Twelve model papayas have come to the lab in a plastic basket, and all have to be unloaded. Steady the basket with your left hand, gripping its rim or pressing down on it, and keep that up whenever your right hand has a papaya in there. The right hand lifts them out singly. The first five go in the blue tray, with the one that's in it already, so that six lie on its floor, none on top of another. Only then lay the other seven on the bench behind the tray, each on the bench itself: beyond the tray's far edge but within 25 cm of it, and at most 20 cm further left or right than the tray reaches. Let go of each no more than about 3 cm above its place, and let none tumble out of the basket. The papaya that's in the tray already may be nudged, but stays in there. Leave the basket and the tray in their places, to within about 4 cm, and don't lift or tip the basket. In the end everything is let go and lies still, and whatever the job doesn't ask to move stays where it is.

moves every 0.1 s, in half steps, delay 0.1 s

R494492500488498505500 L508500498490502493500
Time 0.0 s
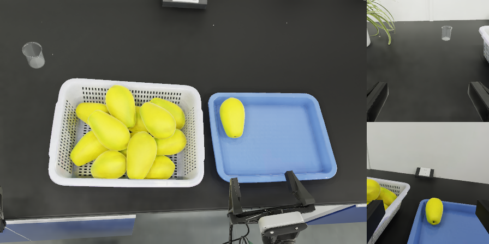C563 R560666305487503599598483513097 L416682294488532594599505511097

R488482499477494509500 L516500497479504487500
R470454502463488514500 L528492500463508478486
R456422503459484519500 L540472506458510469486
R441410506453482521500 L547454521458512465475
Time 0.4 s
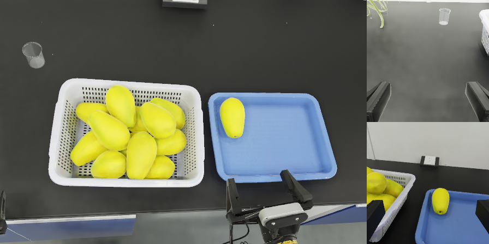C563 R558666304483520597598490520097 L418686293493549587600499508088

R433412510449482521500 L554452531458516463481
R423420511445482517494 L559454544458518461473
R415424513445482513494 L563454552460522459481
R407432510443484509500 L566454564463522454481
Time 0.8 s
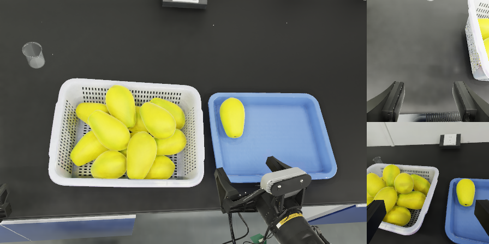C563 R546654305469546583595509531093 L426682297511571570598482503053

R405438510444484503500 L570456572463522452489
R401448508446484499500 L567460580467522450495
R398454504450484497500 L565464586469520448500
R414466499462486498500 L552472571479516457500
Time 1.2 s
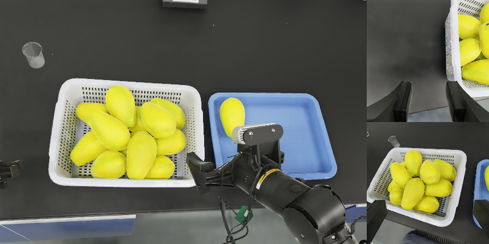C563 R529646308461570560591521535092 L434679309534580549592460501039

R432472498474490498500 L541480557484512465500
R466480494486494499500 L532474528494508476500
R489476491 L527470512499506482500
R501478490 L528466500503506484500
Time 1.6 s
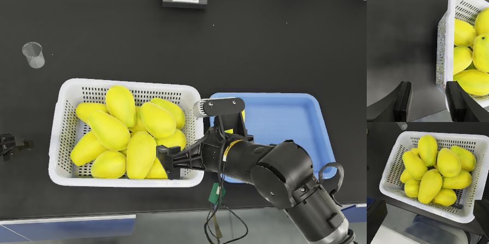C563 R518645309461580545590524536092 L436681318545580540586450503039

R503476490 L526464498503506486500
R505476490 L526464498503506486500
R505476490 L526464496503506486500
R505482490 L522472495503506488500
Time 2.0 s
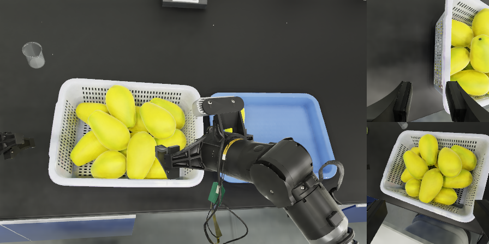C563 R518644309461580545590524536092 L437680318547579539585448503039

R504486492 L514480495502504492500
R502490496 L508486497
R500494498 L504492498
hold
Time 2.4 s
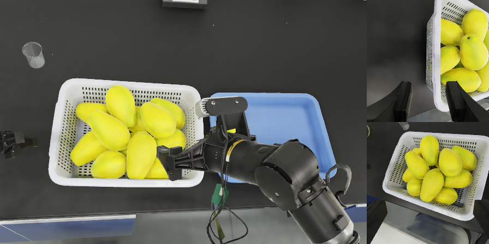C563 R518642308460580545590525536092 L440677318551576539583444501039

hold
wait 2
R493514522500500498500 L509510519502494502500
R485526543498500494500 L516520535506488502500
R477554583491494483500 L541538543504488500500
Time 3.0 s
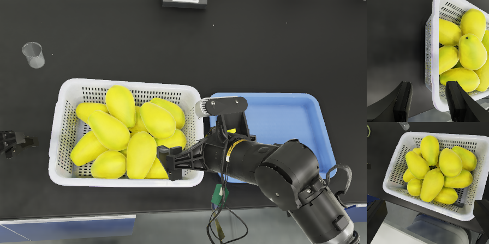C563 R518643309460580545590524536092 L440677319551576540583444500039

R471572614484488475500 L562556538498492498500
R470582630480484473494 L561566526494498498500
R472586633480480473494 L547564519494502500500
R482572603483486481500 L529554512496506504500
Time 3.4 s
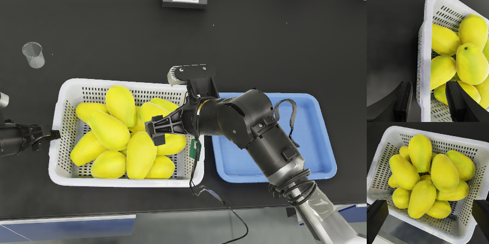C563 R512655327469589535590516539087 L450684325551575542582443502039

R491556574487492487500 L520544503496508504500
R500528534492496496500 L510530497498506504485
R505506508 L506518494498504504485
R506492494 L502514492500502504493
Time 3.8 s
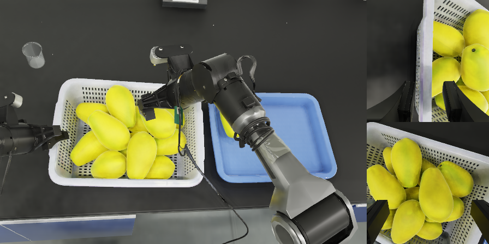C563 R510665340474593527590513542086 L453689327552575541582443501028

R507488490 L500512492
R507488490 L500512492
R507490490 L501512490
R507490490 L500510492498502504475
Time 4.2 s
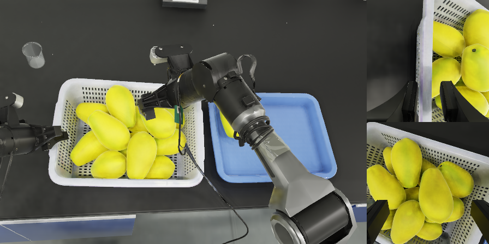C563 R510665340474593526589513543086 L453689327552575541582443501024

R506490492 L498508494498502504475
R504494494 L498504498500502502486
R502498498 L498504498500502502486
L498504498500502502486
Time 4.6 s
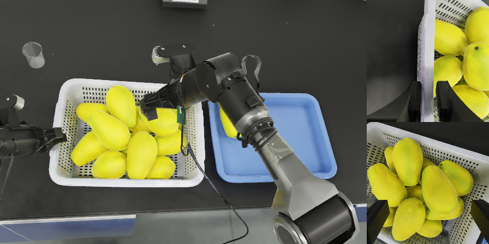C563 R510664340473593526589513543086 L453690327551576540582443501015

L500506498
L500510498
L500510498
L500510498
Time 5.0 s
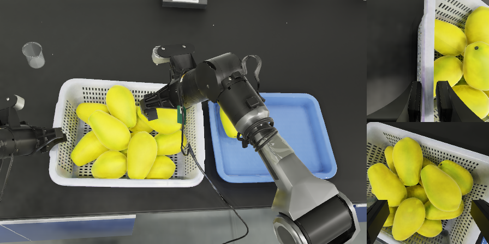C563 R510664340474593526589513543086 L453690327551576540583444501015

L500510496
L500510496
L500510496
L500510496
L500510496
L500510496
R498514502498492504500 L500510496
R496526504493484510500 L500510496
R500542508489472515494 L500510496
R503552514487464519494 L500510496
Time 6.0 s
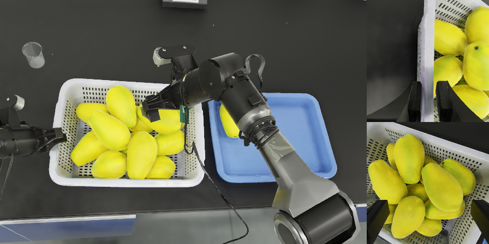C563 R511666340470593522586517547085 L453690327551576540583444501015

R505560520489460523500 L500510496
R507562520490458525500 L500510496
R503568516493468520500 L500510496
R499572512495480514500 L500510496
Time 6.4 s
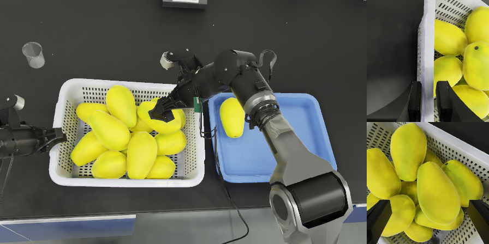C563 R513676344456589509572529563081 L453690327551576540583444501015

R486564499495488510500 L500510496
R478554493496492506500 L500510496
R475538486496494506500 L500510496
R475530484496496504500 L500510496
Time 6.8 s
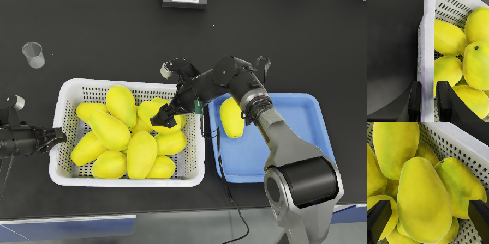C563 R514686345453588505566532568081 L453690327551576540583444501015

R479516485496496506468 L500510496
R483506487494498506468 L500510496
R491502491496500504482 L500510496
R495504492496502502483 L500510496
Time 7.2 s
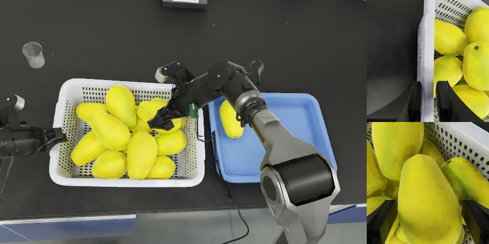C563 R511689344452588504564532569066 L453690327551576541583444501015

R495504492496500502483 L500510496
R499484490494500502490 L500510496
R505462488492502502490 L500510496
R520442493496508500490 L500508496
R534424500500512498490 L500510496
R566420504506524494490 L500510496
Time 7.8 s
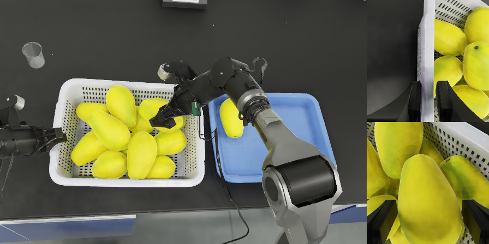C563 R513685344453588503567533566066 L453690327551576541583444501015

R594424504510534493490 L500510496
R594442502508534495490 L500510496
R580460497504528496490 L500510496
R547480493500516500490 L500508496
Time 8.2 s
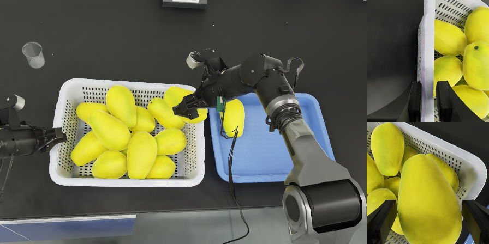C563 R528674346458589517579527554066 L453690327551576541583444501015

R519490491498506500490 L500510496
R504494492 L500510496
R500494494 L500510496
R498494494 L500510496
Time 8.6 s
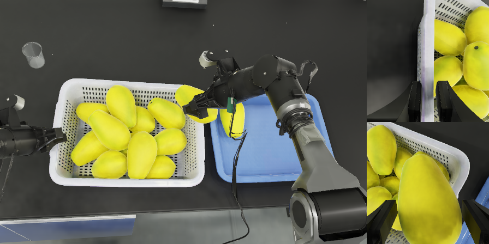C563 R531673345458589518581527552066 L453690327551576541583444501015

R500494494 L500508496
R500494496 L500510496
R500496498 L500510496
L500508496
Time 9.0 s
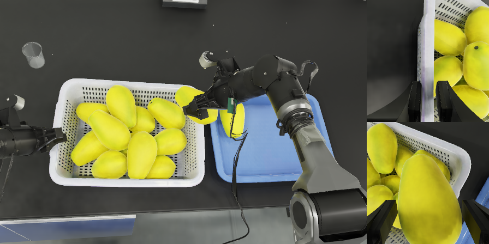C563 R531673345458589517581528552066 L453690327551576541583444501015

L500508496
L500510496
R528502506502508498490 L500510496
R555508511504516496490 L500508496
R603516520506532492490 L500510496
R638522529511542487490 L500510496
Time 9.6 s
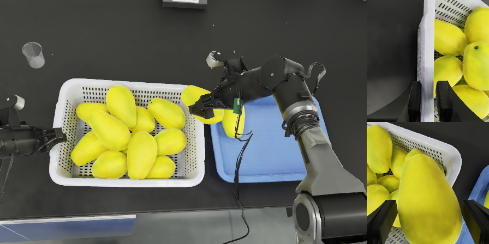C563 R538673345461590521585526546066 L453690327551576541583444501015

R660526534515548483490 L500510496
R668528534515550481490 L500510496
R670532533513550479490 L500510496
R670538533513550477490 L500510496
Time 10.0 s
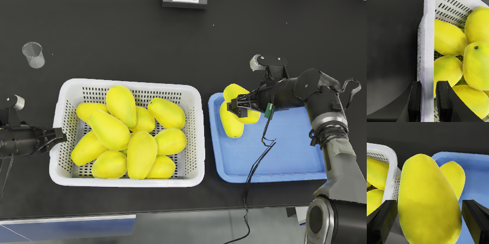C563 R561676349475591534595517525066 L453690327551576541583444501015

R670548533512548475490 L500508496
R668560534510546475490 L500508496
R656570530505540476490 L500510496
R645576527505534478490 L500510496
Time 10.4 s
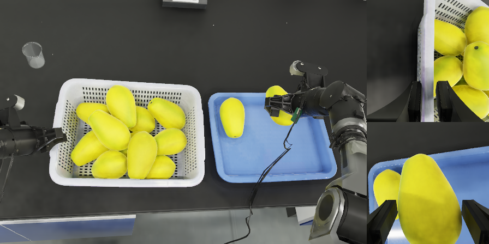C563 R591685354498591542600504496066 L453690327551576541583444501015

R617576523505526484490 L500510496
R595574524505520488490 L500510496
R559568520502510492490 L500510496
R535562516502504492490 L500510496
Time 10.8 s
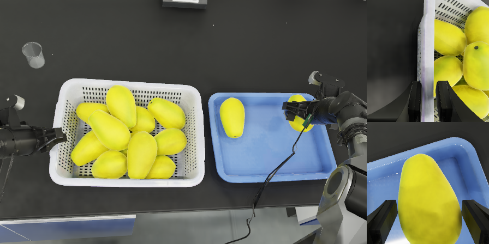C563 R605696356507591541599500483066 L453690327551576541583444501015

R519546513502500492490 L500510496
R511536511502498492490 L500510496
R509520509504498492514 L500510496
R509508509504496492512 L500508496
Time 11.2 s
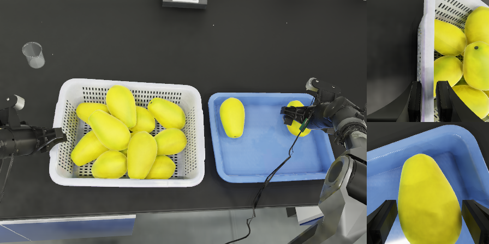C563 R607704357508592539598500481068 L453690327551576541583444501015

R507502508504496492508 L500508496
R507502508504496492500 L500510496
R507502508504498494500 L500510496
R507502508504498494500 L500510496
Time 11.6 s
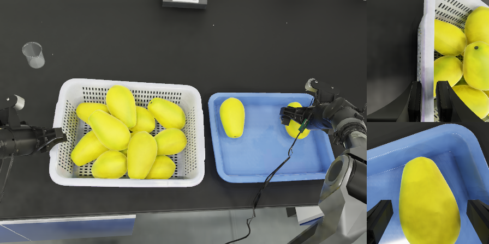C563 R607705357508591540598499481077 L453690327551576541583444501015

R502480498500496496500 L500510496
R497458488496498498500 L500508496
R477428483496496500500 L500508496
R459402483500496502500 L500510496
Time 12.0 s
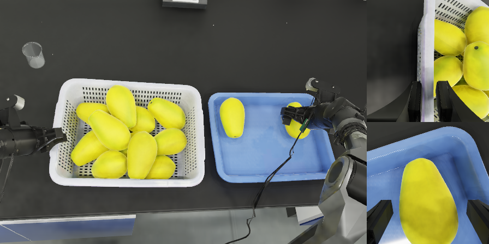C563 R607701356508592539598498483077 L453690327551576541583444501015

R417400489502490504500 L500510496
R378412492502486504500 L500510496
R352434495502480506500 L500510496
R342452492500478508500 L500510496
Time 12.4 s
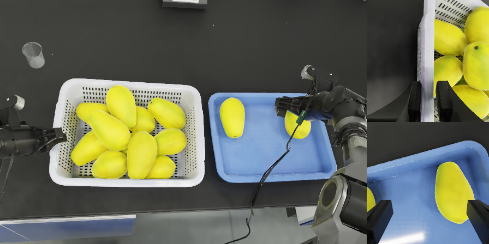C563 R593687355504591542599501488077 L453690327551576541583444501015

R338470488498478508500 L500508496
R336478488496476508500 L500508496
R334480488496476508500 L500510496
R336480490496476508500 L500510496
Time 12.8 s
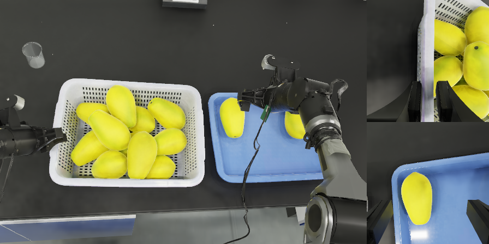C563 R562681354493591542600506505077 L453690327551576541583444501015

R338474494496476508500 L500510496
R338470496496478508500 L500510496
R338476496496478506500 L500508496
R338480494494480506500 L500510496
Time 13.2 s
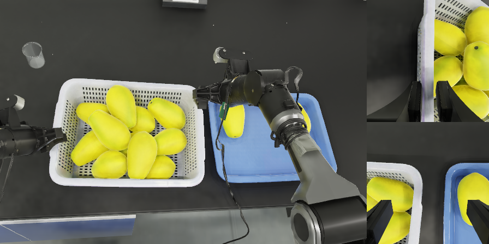C563 R537676353483590539598510518077 L453690327551576541583444501015

R338480494494482506500 L500510496
R340478494494484506500 L500510496
R342476492494484504500 L500510496
R346476492496484502500 L500510496
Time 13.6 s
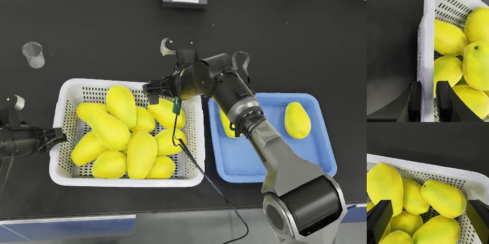C563 R509673352475591534595515529077 L453690327551576541583444501015

R376482492498486500500 L500508496
R406486494502488500500 L500508496
R452488499502492500500 L500510496
R484486501 L500510496
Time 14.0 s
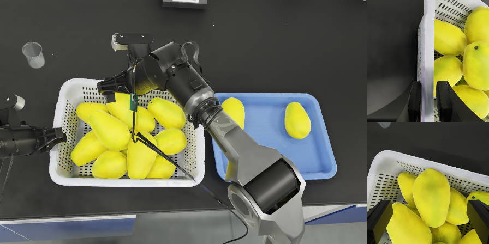C563 R487673351471591529591516538077 L453690327551576541583444501015

R500484502 L500508496
R502484502 L500510496
R502484502 L500510496
R502484502 L500510496
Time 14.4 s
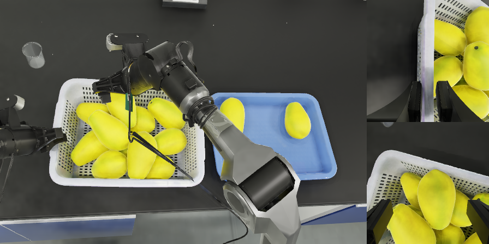C563 R487673351471591529591516538077 L453690327551576541583444501015

R502486502 L500510496
R504488502 L500508496
R502492500 L500508496
R502494500 L500510496
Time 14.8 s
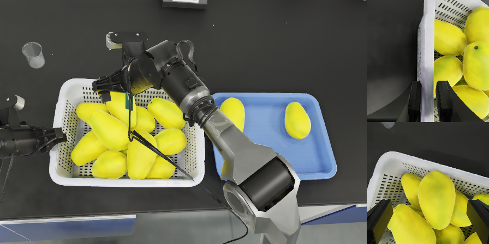C563 R487672351472591530591516538077 L453690327551576541583444501015

R502494500 L500510496
R500494500 L500510496
L500510496
L500510496
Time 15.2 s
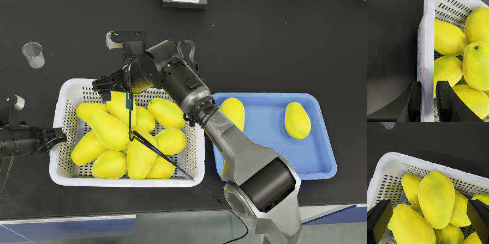C563 R487671351471591530591516538077 L453690327551576541583444501015

L500510496
L500508496
R502528504500504494500 L500510496
R503556508499506486500 L500510496
R494586508499506486505 L500510496
R484610507497506486505 L500510496
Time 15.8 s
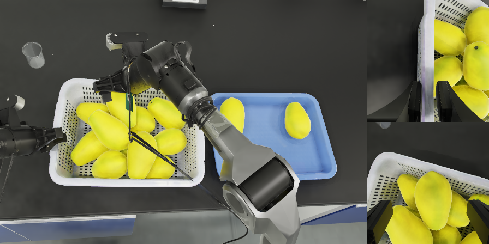C563 R488676352477592531593511536080 L453690327551576541583444501015

R482606505497504492500 L500510496
R486590505496502494500 L500510496
R492568505 L500510496
R494554504 L500510496
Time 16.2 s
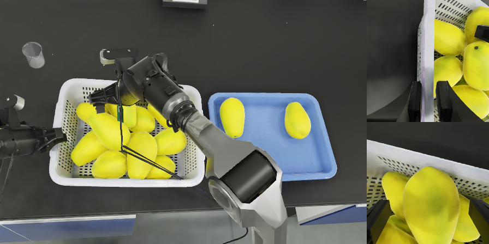C563 R485688353480593530593509534082 L453690327551576541583444501015

R498540500498498498466 L500510496
R500530496498498496466 L500510496
R500522494498498496481 L500508496
R500520494498498496482 L500508496
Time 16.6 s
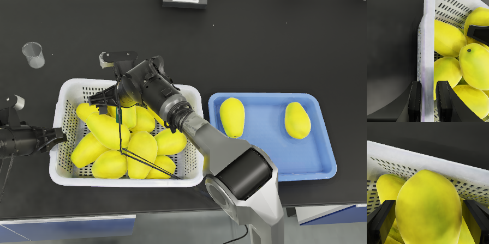C563 R485692353480593530594509534067 L453690327551576541583444501015

R500520494498498496482 L500510496
R500520494498498498482 L500510496
R505500490496500496490 L500510496
R511478487494500494490 L500510496
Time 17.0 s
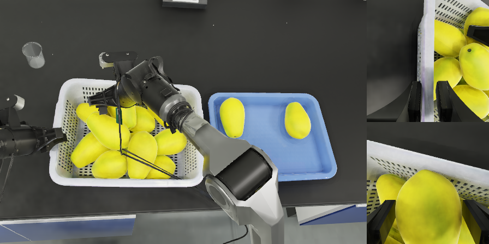C563 R485692353480593530593508535067 L453690327551576541583444501015

R519454483494498494490 L500510496
R527430486 L500508496
R561414490502500498490 L500508496
R592408496506502500490 L500510496
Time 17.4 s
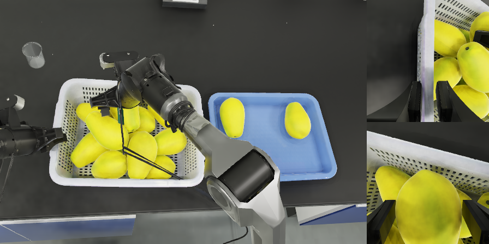C563 R488686350484595527593506536067 L453690327551576541583444501015

R598426500506506500490 L500510496
R590450500502508500490 L500510496
R554474497 L500508496
R526486496 L500510496
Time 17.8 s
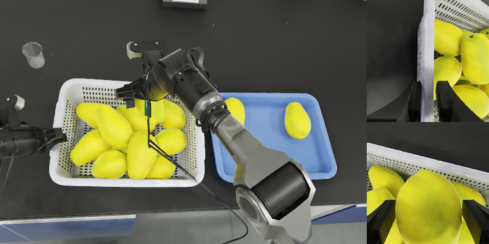C563 R502676351484594531594505533067 L453690327551576541583444501015

R510492497 L500510496
R506494496 L500510496
R506494496 L500510496
R506494496 L500508496
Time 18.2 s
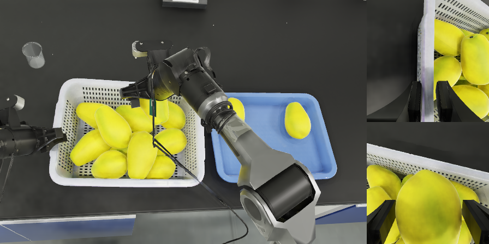C563 R503676351484594531594505533067 L453690327551576541583444501015

R506494498 L500510496
R504496500 L500510496
L500510496
L500510496
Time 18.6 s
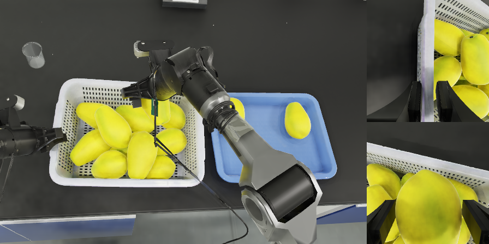C563 R504676351485594530595505532067 L453690327551576541583444501015

L500508496
L500510496
R523498491500504500490 L500510496
R547498485500508498490 L500510496
R590496474502520498490 L500508496
R618492467506530498490 L500510496
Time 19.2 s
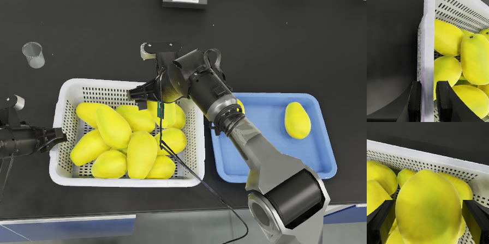C563 R511675347486594530596505529067 L453690327551576541583444501015

R638496467510538497490 L500510496
R646504467510542497490 L500508496
R646524469512546497490 L500510496
R644542473512548497490 L500510496
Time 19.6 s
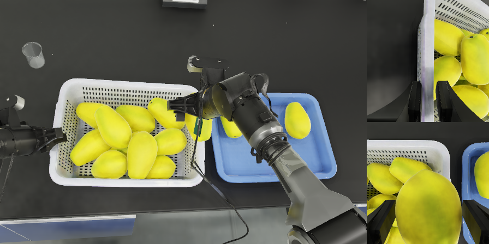C563 R535673340495593537600503506067 L453690327551576541583444501015

R636566476510548495490 L500510496
R630584478510548495490 L500508496
R613594481508544495490 L500510496
R599596484506540496490 L500510496
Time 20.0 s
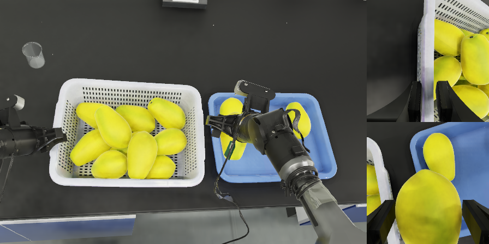C563 R554681334506591541598502481067 L453690327551576541583444501015

R575590493504530496490 L500508496
R556586499502522498490 L500510496
R532580504498512498490 L500510496
R518578505494506498490 L500510496
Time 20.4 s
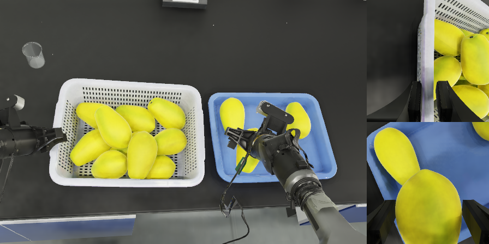C563 R567693332515589542593503463067 L453690327551576541583444501015

R508566504492502498490 L500510496
R504558502492500498490 L500508496
R502544500492498498514 L500510496
R500534498494498498511 L500510496
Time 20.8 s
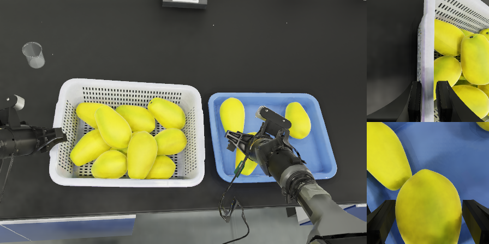C563 R568700332516590541592502460068 L453690327551576541583444501015

R500528496494498498507 L500510496
R500528494492498498500 L500510496
R500528494492496500500 L500508496
R500528494492496498500 L500510496
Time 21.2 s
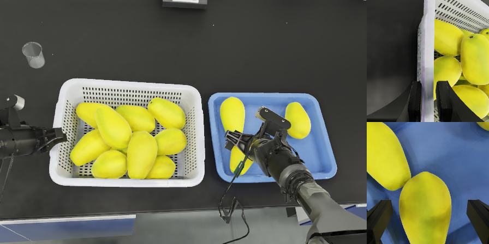C563 R569701333516590541592502460078 L453690327551576541583444501015

R501504486490498497500 L500510496
R499478480490502499500 L500508496
R484446475490498503500 L500510496
R465422478492494505500 L500510496
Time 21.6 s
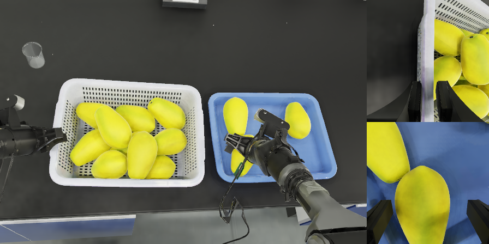C563 R569701331517591537592500460078 L453690327551576541583444501015

R427408479495484512500 L500510496
R397406480495478516500 L500508496
R375414480495472520500 L500508496
R365422480493470520500 L500510496
